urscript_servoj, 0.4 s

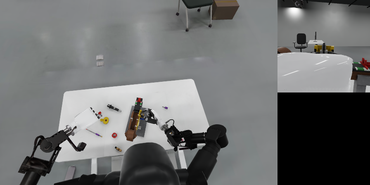R joints 67 -40 -14 115 4 -44 33, 393 -34 256, 15 97 18, 99 -15 2, 15, tips -56 135 183, -64 171 194, -55 135 143, -77 133 138, -98 136 136. L joints -75 101 -38 -119 95 -13 -33, 316 215 432, 42 -11 -90, 29 -92 25, 24, tips 24 135 191, 31 178 202, 30 137 150, 52 135 148, 72 138 148. Camera 2 -7 1229, 50 -1 -87, -6 -100 -2
servoj([1.1713, -0.6922, -0.2521, 2.0068, 0.0761, -0.7700, 0.5818]) # right
rq_move(211) # right
set_thumb([-0.056, 0.135, 0.183]) # right
set_index([-0.064, 0.171, 0.194]) # right
set_middle([-0.055, 0.135, 0.143]) # right
set_ring([-0.077, 0.133, 0.138]) # right
set_little([-0.098, 0.136, 0.136]) # right
servoj([-1.3148, 1.7639, -0.6644, -2.0856, 1.6515, -0.2185, -0.5831]) # left
rq_move(184) # left
set_thumb([0.024, 0.135, 0.191]) # left
set_index([0.031, 0.178, 0.202]) # left
set_middle([0.030, 0.137, 0.150]) # left
set_ring([0.052, 0.135, 0.148]) # left
set_little([0.072, 0.138, 0.148]) # left

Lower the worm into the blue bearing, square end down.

servoj([1.1293, -0.6617, -0.2648, 1.9581, 0.0671, -0.7566, 0.6141]) # right
rq_move(255) # right
rq_move(170) # left
set_thumb([0.024, 0.136, 0.191]) # left
set_index([0.030, 0.177, 0.202]) # left
